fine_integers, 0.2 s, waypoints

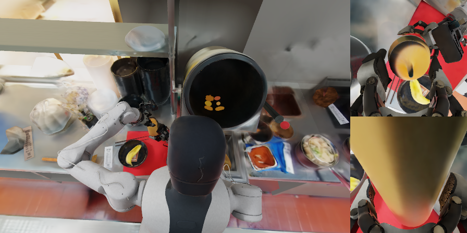R 473 225 228, 40 91 -6, 91 -40 1, 107. L 462 221 367, 33 -42 -85, -79 -61 -1, 63. Camera -116 37 1331, 54 3 -84, 7 -100 1
47294,22542,22756,-15646,-10262,-14735,10672,46171,22138,36708,25220,-12362,7320,6267

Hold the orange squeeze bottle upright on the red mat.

47331,22549,22443,-15745,-10269,-14638,6611,46180,22152,36717,25220,-12361,7319,4808
